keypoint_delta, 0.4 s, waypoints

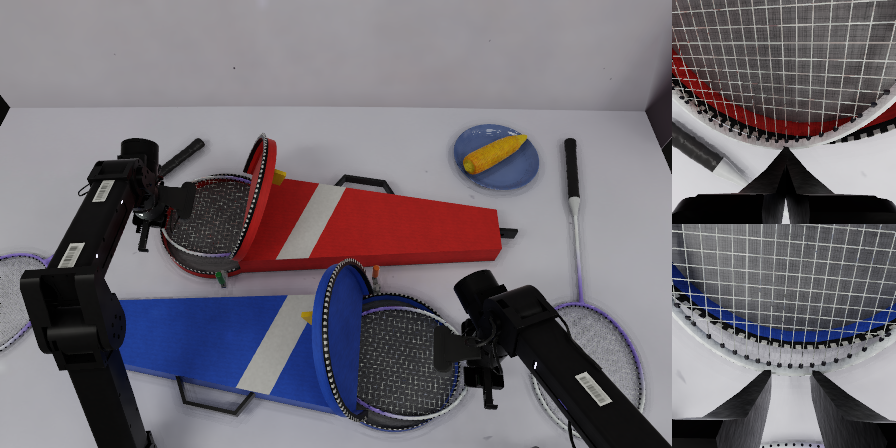R 241 835 223, 1 100 -1, 9 1 100, 29. L -365 834 525, -15 94 29, -9 28 -96, 0. Camera 880, 0 85 52, 100 0 0

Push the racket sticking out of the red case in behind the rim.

R484499502496501496498501505 L515501498503500501503500501
